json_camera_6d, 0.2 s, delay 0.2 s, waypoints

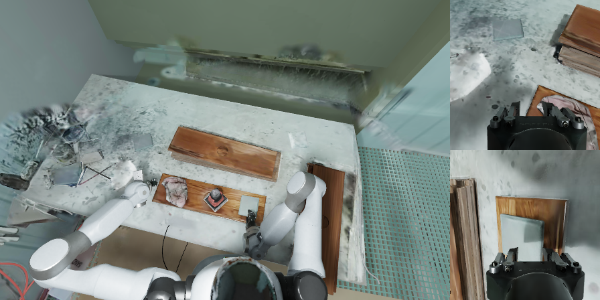R 131 359 1288, -3 -21 98, -18 96 20, 44. L -401 165 1261, -10 -6 99, 98 -15 9, 40. Camera 1355, 1 -47 -88
{"right": {"position": [0.131, 0.359, 1.288], "rotation": [0.984, 0.166, 0.066, -0.176, 0.964, 0.198], "gripper": 0.044}, "left": {"position": [-0.401, 0.165, 1.261], "rotation": [-0.145, -0.987, -0.074, 0.984, -0.152, 0.094], "gripper": 0.040}}

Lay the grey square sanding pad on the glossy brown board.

{"right": {"position": [0.129, 0.350, 1.249], "rotation": [0.983, 0.167, 0.069, -0.178, 0.965, 0.192], "gripper": 0.045}, "left": {"position": [-0.402, 0.165, 1.261], "rotation": [-0.139, -0.987, -0.077, 0.985, -0.146, 0.092], "gripper": 0.040}}
